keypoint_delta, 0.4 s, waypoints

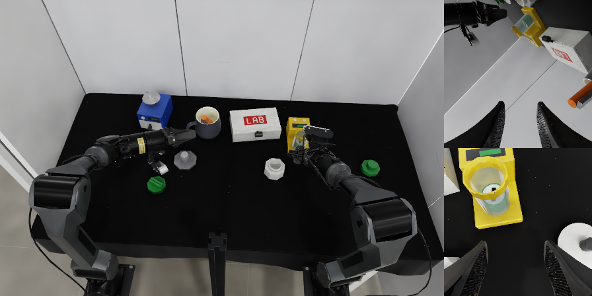R 277 876 595, 14 78 62, 97 1 -23, 53. L -95 771 595, 91 19 36, -38 71 60, 30. Camera 961, 0 81 58, 100 0 0

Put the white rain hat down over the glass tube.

R566495470523511494523508467 L500500500498504502502497497
